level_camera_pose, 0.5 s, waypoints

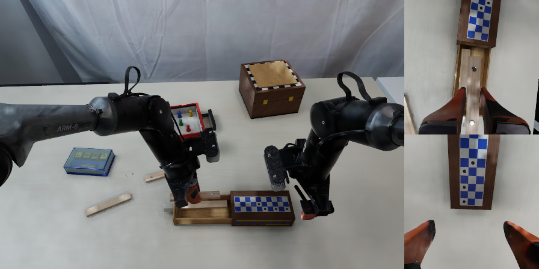R 194 503 294, 0 100 0, 0 0 100, 91. L -30 514 302, 32 93 -16, 7 -19 -98, 18. Camera 592, -2 73 68, 100 3 0
R549626324500600500500500600091 L492628325532593484507481402018

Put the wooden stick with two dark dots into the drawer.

R548626324501600500500500600092 L496631323534592483501482402000
